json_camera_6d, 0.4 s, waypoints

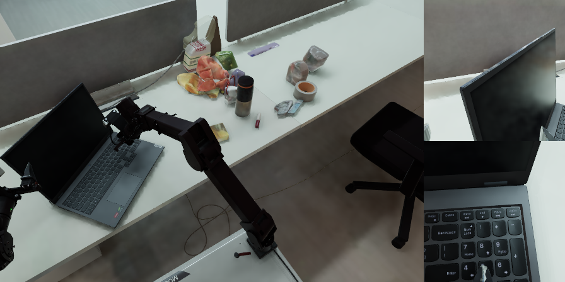R -340 -3 1052, -56 32 76, 42 -68 60, 0. L -555 82 753, -22 -73 65, 98 -18 13, 87. Camera 852, 0 -65 -76
{"right": {"position": [-0.340, -0.003, 1.052], "rotation": [-0.714, -0.656, -0.245, 0.421, -0.682, 0.597], "gripper": 0.000}, "left": {"position": [-0.555, 0.082, 0.753], "rotation": [-0.018, -0.661, -0.750, 0.976, -0.176, 0.131], "gripper": 0.087}}

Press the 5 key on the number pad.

{"right": {"position": [-0.337, 0.018, 1.073], "rotation": [-0.714, -0.660, -0.235, 0.428, -0.677, 0.599], "gripper": 0.000}, "left": {"position": [-0.555, 0.082, 0.753], "rotation": [-0.020, -0.661, -0.750, 0.976, -0.177, 0.130], "gripper": 0.087}}
